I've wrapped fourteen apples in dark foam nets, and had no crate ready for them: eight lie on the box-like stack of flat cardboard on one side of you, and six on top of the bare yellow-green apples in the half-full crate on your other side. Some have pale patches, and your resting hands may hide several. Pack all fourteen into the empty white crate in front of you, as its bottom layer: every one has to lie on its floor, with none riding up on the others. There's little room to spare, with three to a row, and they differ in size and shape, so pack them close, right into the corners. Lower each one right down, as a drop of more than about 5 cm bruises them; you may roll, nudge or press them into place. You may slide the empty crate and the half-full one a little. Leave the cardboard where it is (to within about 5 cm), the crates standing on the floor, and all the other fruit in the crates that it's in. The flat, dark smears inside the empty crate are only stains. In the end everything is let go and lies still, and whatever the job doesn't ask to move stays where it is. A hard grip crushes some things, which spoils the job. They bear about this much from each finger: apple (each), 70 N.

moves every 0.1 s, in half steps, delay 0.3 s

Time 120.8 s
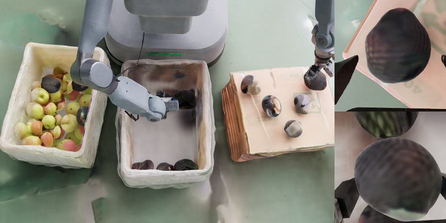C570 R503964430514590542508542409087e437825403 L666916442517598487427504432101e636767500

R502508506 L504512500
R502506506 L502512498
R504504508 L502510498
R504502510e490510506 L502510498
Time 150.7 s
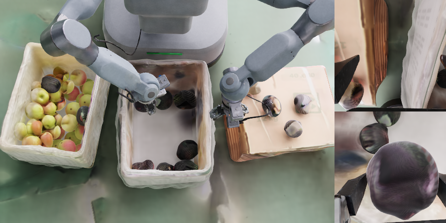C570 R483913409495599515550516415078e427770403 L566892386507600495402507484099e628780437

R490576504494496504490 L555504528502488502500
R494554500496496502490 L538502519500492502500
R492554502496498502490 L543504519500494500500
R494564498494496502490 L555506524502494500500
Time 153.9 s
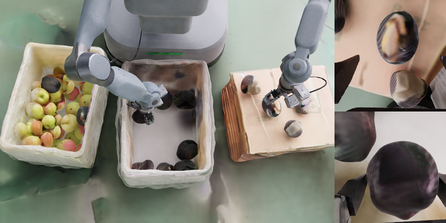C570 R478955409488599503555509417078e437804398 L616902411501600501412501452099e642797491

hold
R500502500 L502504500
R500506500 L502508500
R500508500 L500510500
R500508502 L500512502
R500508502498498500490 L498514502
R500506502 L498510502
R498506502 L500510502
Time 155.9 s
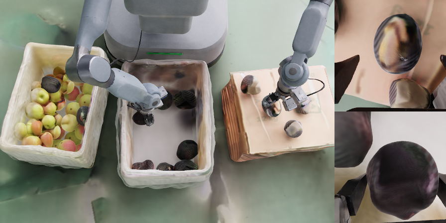C570 R479960409489599502555508417078e437809399 L616909410501600500412501453099e642796487

R500508502 L500510502
R500510502 L500514502
R498506502e492512504 L500510502
R498506500e490512504 L500510502
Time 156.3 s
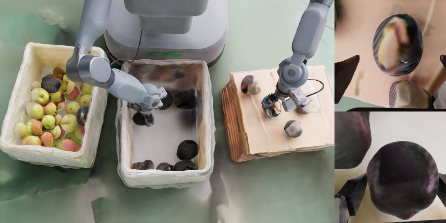C570 R479961409489599502555508417078e437811399 L616911410501600500412501452099e643796486

R498508502 L500512502
R498508500 L500514504
R498506500 L500510504
R498506500 L500510502
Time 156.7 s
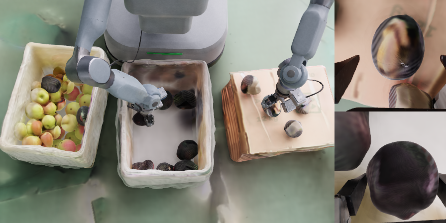C570 R479962409489599502556508417078e436812400 L616913410501600500412501452099e643796485

R500508502 L500512502
R500508502 L500514502
R500506502 L500510502
R498506500 L500510502
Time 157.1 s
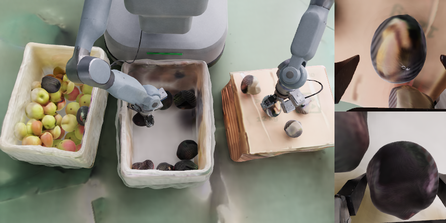C570 R478964409489599502555508417078e436814400 L616915410501600500412501452099e643796484

R498508502 L500512502
R498510502e494514506 L500512504
R498508504e492514506 L500512504
R498506504 L500514502
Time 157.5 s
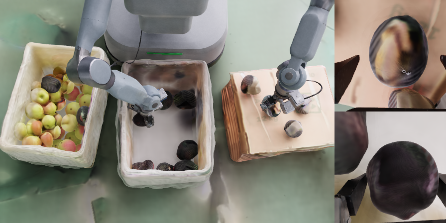C570 R479965409489599502555508417078e436815400 L616917410501600500412501452099e643795482

R496504502 L500514502
R496504504 L500512502
R494504506 L500512504
R492502506 L500514504
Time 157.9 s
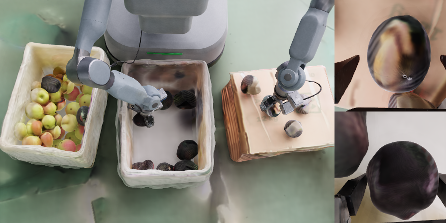C570 R479966410489599502556508417078e436817401 L616919410501600500412501452099e643795481

R492502506 L502514504
R492502508 L502514502
R492502508 L500512502
R492502508 L500512502
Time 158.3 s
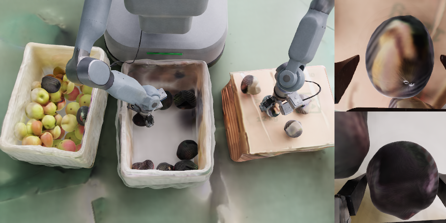C570 R478967410489599502556508417078e435817401 L616921410501600500412501453099e642795480

R494504506 L500514502
R494504506 L500514502
R494506504 L500512504
R494508502 L500510504
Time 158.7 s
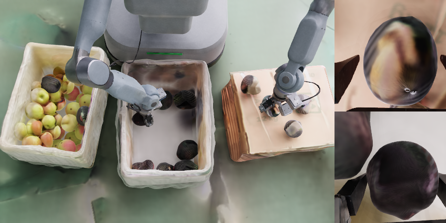C570 R478967411489599502556508417078e435817401 L616923410501600500412501452099e642795478

R494508502e492512506 L502506504
R496508502e492512506 L500502502
R498510502
R498510500
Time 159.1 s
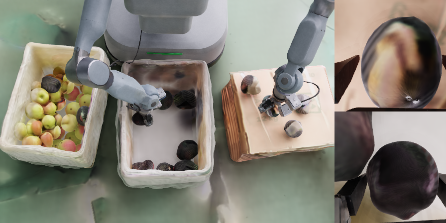C570 R477968411489599502556508417078e435818401 L616925410501600501412501452099e642795477

R498510500
R500510502
R500512502
R500512502
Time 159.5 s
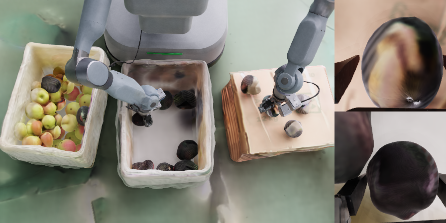C570 R477970411489599502555508417078e434820402 L617926410501600501412502452099e642795476

R500512502
R500500500
hold
hold
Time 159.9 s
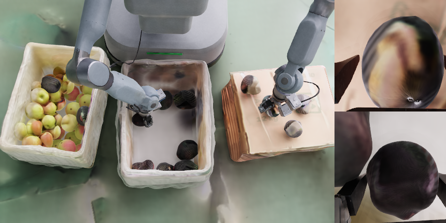C570 R477971411488599502555509417078e434821402 L617926410501600501412502452099e642795476

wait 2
R500500500500500500514 L500500500500500500460
R500500500500500500510 L500500500500500500460
R500500502500500500507 L500500500500500500460
L500500500500500500460
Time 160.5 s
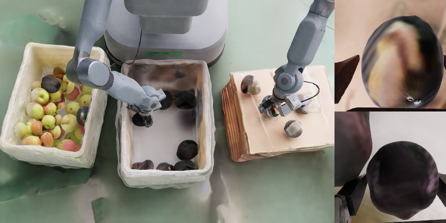C570 R477971411488599502555508417079e435821402 L616926410501600501412501452089e642795476

L500500500500500500460
L500500500500500500460
R500476502 L500482500
R500452500 L500464500
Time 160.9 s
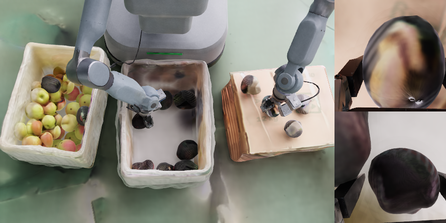C570 R477971411489599502555508417087e434821402 L616926410501600501412502452075e642795477

R504416498 L500432494
R506390498 L498410490496498500490
R508378498504500498500 L498398482492498498490
R506378498506500498500 L501396480490500498490
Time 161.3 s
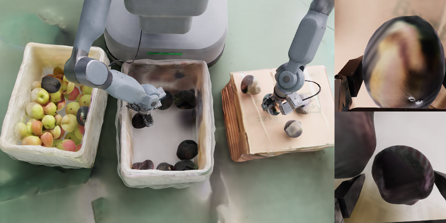C570 R477965411488599502555509417087e433816401 L617921412501600502412502452075e642795480

R504378494504500498500 L503396478488500498490
R504378496504500498500 L507396478488500496490
R502396496504500498500 L502426482492500496490e497492520
R504422494 L500458484494500498490e500486506
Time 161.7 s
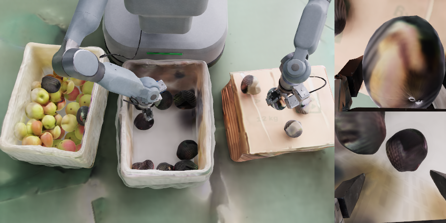C570 R477942411488599505555511417087e427798400 L618902410503600499413502451075e642797491

R502444496502500498500e504438508 L502480496
R502454498e510442506 L502482498
R498464494 L502486498498500498490
R500472498502498500500 L502490498
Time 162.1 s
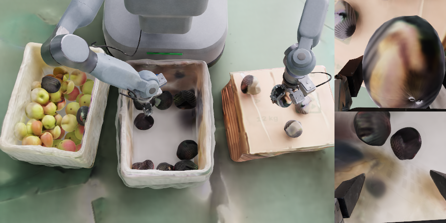C570 R477923411489599509554513417087e423783402 L618890407504600494413501450075e642796496

R500476500 L502494498
R500480496e514466504 L502496498
R502484498e520464505 L502496498
R498486496 L502496498e500488500
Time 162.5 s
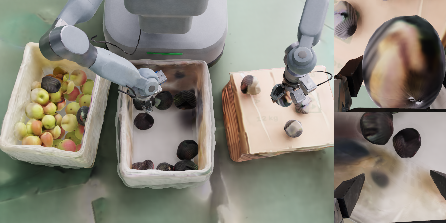C570 R477917411489599510555514418087e425775403 L618888407504600494413501450075e642796496

R498486498 L502496498e500486500
R500488500 L502500498
R500488500
R502490498e516478502
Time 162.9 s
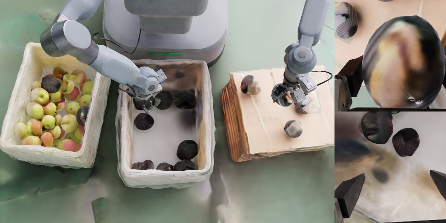C570 R477913410489599510555514418087e427770404 L618887407505600494413501450075e642796496

R502494498e516480502
R498498496
hold
hold
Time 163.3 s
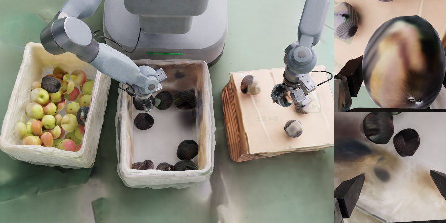C570 R478912411490599510555514418087e427767404 L618887407505600494413501451075e642795496

hold
R502492500504500496500 L494510496496502500490
R502482502508498494500 L486522492490504502490
R500464498514496490500 L464536491488508502490
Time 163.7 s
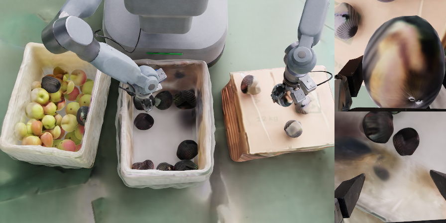C570 R477911410489599510555514418087e428765405 L618887407505600494413501451075e642795496

R502450498518496486500 L448544487486512502490
R500442492518496484500 L430534486488516504490
R502442494520496483500 L426524490492518504490
R502448494518496484500 L430516488492516504490
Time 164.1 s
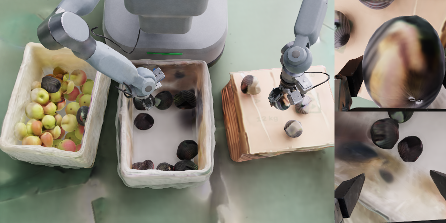C570 R478905413496598521559519421087e424763407 L614893402504598483411496455075e642794496

R494458494512496486500 L428506490496516504490
R486464496510496488500e449504523 L426496490500518502490
R480466499510496488500e447506525 L422492488500518502490
R490478498506498492500 L446492491498512502490
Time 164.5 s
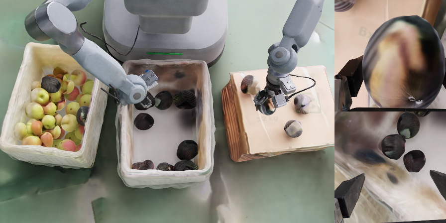C570 R478896413504594533564523426087e417759411 L602896400500597477407492464075e642795492

R474486497500498494500 L448492493498512502490
R456490501498496494500 L438490488498514502490
R442490506500496496500 L422488484498518502490
R462492509 L446490491498514502490
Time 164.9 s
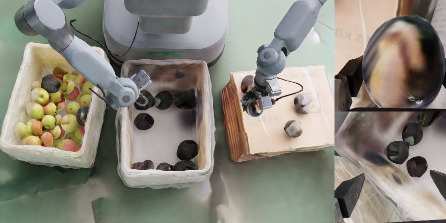C570 R475890414510592538567522430087e409760415 L589895398497597477404491474075e643795484

R454498507498496498506e455506533 L448490491498514502490
R438502508494494498506e441510544 L438490488498514502490
R428504510494496498505 L422488486498518502490e492524444
R452500509 L448490493498512502490e493522464
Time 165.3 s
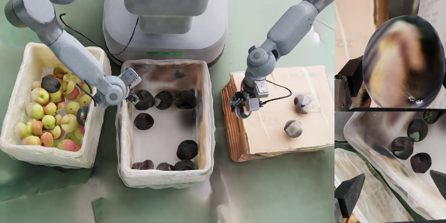C570 R466888414511592538570520432087e401759421 L578894395493597476402489484075e642796475

R450500509496498500500 L446492495498512502490
R438502508494496500500 L436492490498514502490
R428504512494496500500 L420488488498518504490
R450502509e455518549 L450492491498512502490
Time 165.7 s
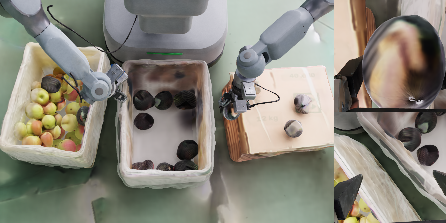C570 R454889416511593535573517433092e391760430 L566892392490596475401488493075e641799467

R452502509496496498506e453524555 L452492491498512500490
R442502506492494498506 L440490486498514500490
R428502510492496498505 L426488484496516502490
R452502507 L454490487496510502490
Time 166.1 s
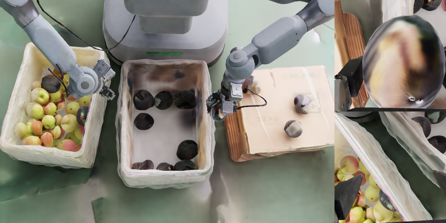C570 R442890417509594532575514435093e382762440 L554890390486596475401487503075e638801457

R454506511498498502500 L454492489496512502490
R442508512496494506500 L440490484496514502490
R435510518494496506500e462538571 L424488484496518502490
R458506513e473532553 L452490487498510500490
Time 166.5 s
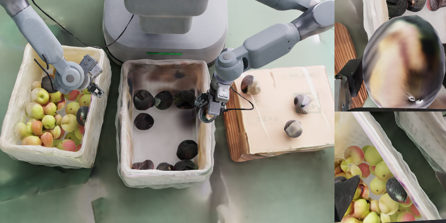C570 R431890419509595528577511437098e374766452 L542889388483595475402486513075e634803447

R463514519498496504500 L454494487498510500490
R449520525498494510500 L440496484496514502490
R443526534498494510500 L426496484494518502490
R467516521498496506500 L458498489496510500490
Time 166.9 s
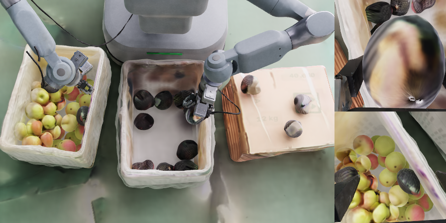C570 R419892422504597525579512440098e369772463 L529887385480595475404486523075e628805436

R471522519500498504500 L464510491498510500490
R455534521500494506500e496508514 L458524489498514500490
R445544531504494506500e496512516 L444534492500518502490
R464526517 L470522495500510500490
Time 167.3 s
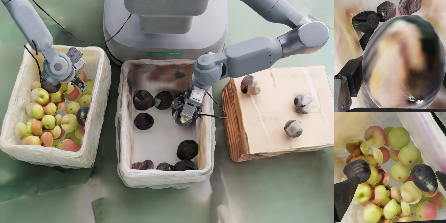C570 R411896426498597524580516442098e366776469 L519887383477594474406486532075e622806428

R466528511502498500500 L478534493500510500490
R452540511502496500500 L472552493500514500490e475504475
R442548516504496500500 L466566497502516498490e467506469
R460532511 L482544494500510498490
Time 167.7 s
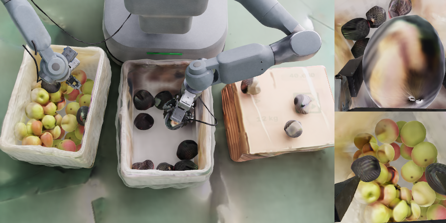C570 R402902430494597525582519446098e365778472 L510891381473593475410485541075e616809423

R460534511502498498500 L482544494500510500490
R450542511502496498500 L476558495500514500490e473506477
R439548518504496498500 L470572497502516500490e463504471
R456532513 L486550494500510498490
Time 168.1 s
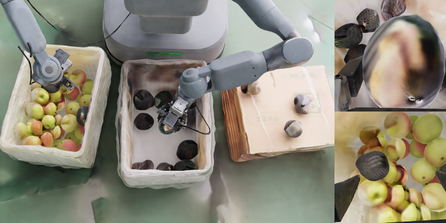C570 R394910432494596526584519450098e364781474 L504901379471593477415485550075e611811418

R464528509502500500500 L486548490498508498490
R462530507502498498500 L474558493500512500490
R454532511504496500500 L470570497502516500490e453504471
R464522505 L484550496500510498490e463484473
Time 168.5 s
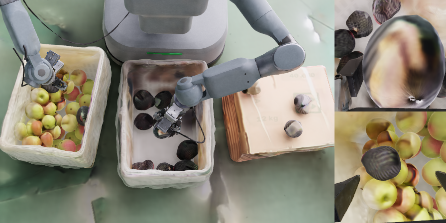C570 R385917435495596527586518453098e364784475 L499912378468593479420485558075e605813414

R476514503 L488548490498510498490
R482512502500498500500e505486478 L478556489498514500490
R480512501e507482472 L474570491500514500490
R482508504 L484550496500508500490e461500481
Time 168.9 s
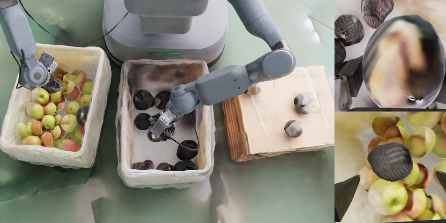C570 R379923436495596529587519455098e364783471 L492923377465592482426485566075e597815409

R488506504 L484550492498510500490e457498479
R494502502 L478558489498514500490
R496500500e504488484 L474566489498514500490
R496500500e507484480 L486550492498508500490
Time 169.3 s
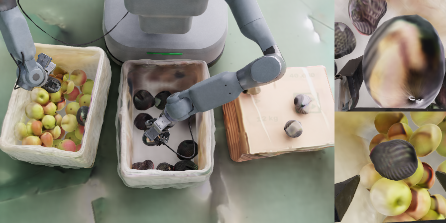C570 R377924437495596529588518455098e365781468 L488933376463592485432485572075e590817406

R496500500 L488540492498508500490
L488538494500508500490e466510493
L486536496500506500490
L492530494498506500490
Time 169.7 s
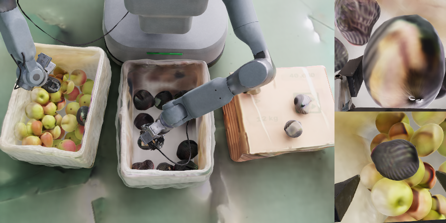C570 R376924437494596529588519456098e366780467 L483943375461591487439485578075e582821404

L494524494
Re506488484 L496518498
Re506488484 L496514498500502500490
L496512500
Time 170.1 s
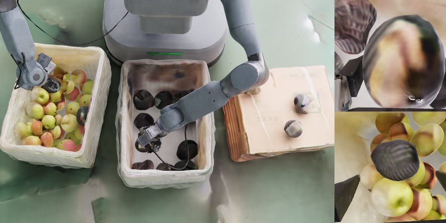C570 R376924437495596529588519455098e366780466 L480950374460591488443486581075e577823403

L496512498500504500490
L496512500
L498512498
L498510500500502500490
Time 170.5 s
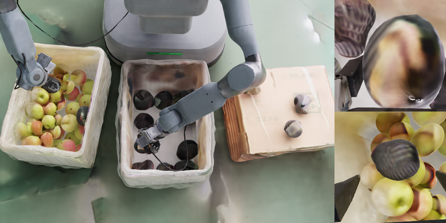C570 R376924437494596529588519455098e366779465 L479952373460591489444486582075e574824403

L498506500
hold
hold
hold
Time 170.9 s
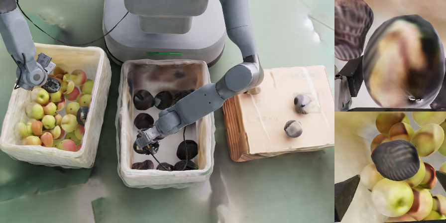C570 R376924437494596529588519455098e366779464 L478954373459591489446486583075e573825403

hold
R498504500 L502504502
R498506502 L500506502
R498510502 L500508502
R500512502 L500506500
R498512502 L502506500
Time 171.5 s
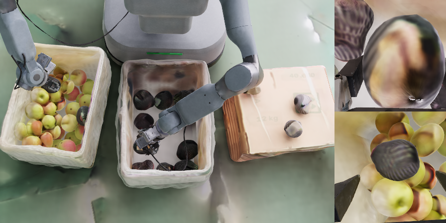C570 R376925437495596529587519455098e367779464 L478954373459591489446486583075e572826403

R498508502 L502504500
R498508502 L500506500
R498510502e506496482 L498508500
R498512502e507496478 L500508500
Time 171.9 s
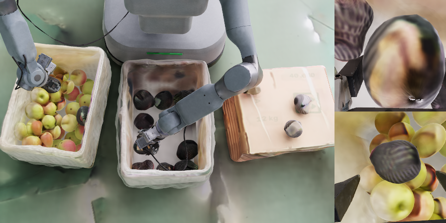C570 R376927438495596529587518455098e367779463 L478956373459591489446486583075e572826404

R496508504 L500506500e506514506
R498508506 L500506500e506514508
R498510502 L500508500
R498512502 L502508498
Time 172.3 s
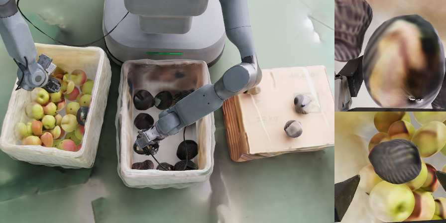C570 R376929438495596529587518455098e368779460 L478957373459591489446486583075e572827404

R498506502 L500504498
R498506502 L498504500
R500510502e506498482 L500508500
R500512504e507498480 L500508500
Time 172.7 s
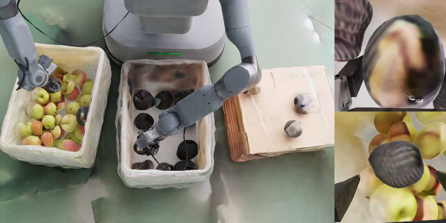C570 R376930439495596529587519455098e368780459 L478958373460591489446486583075e572829405

R498510506 L502510500
R498512508 L500510500
R498510504 L500508500
R498510502 L500508500
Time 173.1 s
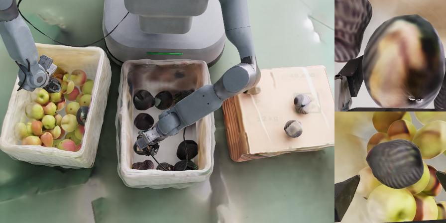C570 R376932439495596529587518455098e369780457 L478960373459591489446486583075e571830405

R498510502 L500510500e504516508
R498508502 L502508500e506516508
R498508502e506500484 L502508500
R500510502e507500480 L502508496
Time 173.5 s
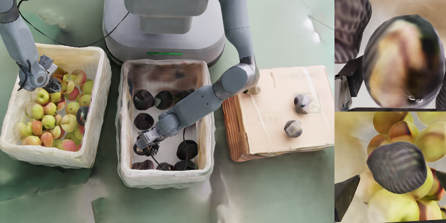C570 R375934440495596529587519455098e369781455 L477961373459591489446486583075e571831405

R498510506 L500512498
R498512508 L498512500
R500512504 L500512500
R500510502 L502512500
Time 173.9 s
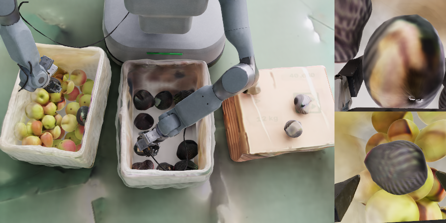C570 R375936440495596529588518455098e370781453 L478963373459591489446486583075e571834407

R500510502 L502512500
R498512502 L500512500
R498512502 L500512500e502516510
R498510504 L500510498e502518510
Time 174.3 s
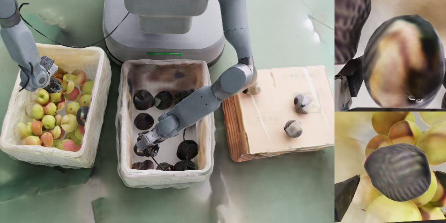C570 R375938441495596529587519455098e370782452 L478965373459591489446486583075e570835407

R498510502e508502482 L500510498
R500512502e509502480 L500508494
R498512506 L496504492
R498512508 L494500490
